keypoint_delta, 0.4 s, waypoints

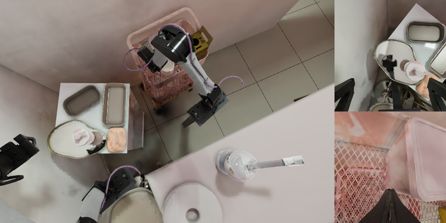R -52 951 538, -4 69 73, 80 -42 43, 0. L -442 547 -22, -27 89 36, 78 -1 62, 90. Camera 969, 3 98 18, 100 -3 0

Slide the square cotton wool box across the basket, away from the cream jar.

R491528522497498501497498501 L500500500
